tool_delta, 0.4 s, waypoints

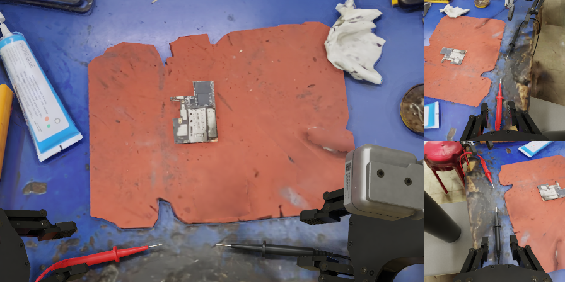R 24 653 128, -80 59 8, 10 0 100, 32. L -188 651 122, 74 62 26, 33 0 -94, 31. Camera 710, -9 94 32, 100 10 0

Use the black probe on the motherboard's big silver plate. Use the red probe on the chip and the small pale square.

R475498530498501499499 L467504525500500498499
